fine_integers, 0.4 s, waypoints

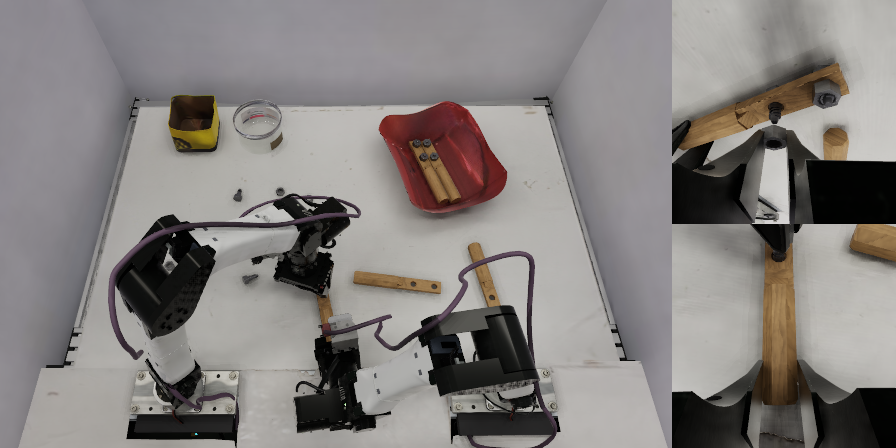R 90 21 21, 88 19 -43, 20 -98 -1, 27. L 198 44 55, -1 1 -100, 95 -32 -1, 19. Camera -164 18 978, 49 0 -87, -1 -100 0
8988,2086,2089,-25532,-2573,-16035,2725,19841,4399,5520,-25436,-18191,63,1897

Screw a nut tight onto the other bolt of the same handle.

8987,2106,2104,-25529,-2586,-16042,0,20181,4873,4689,-25483,-18185,51,0
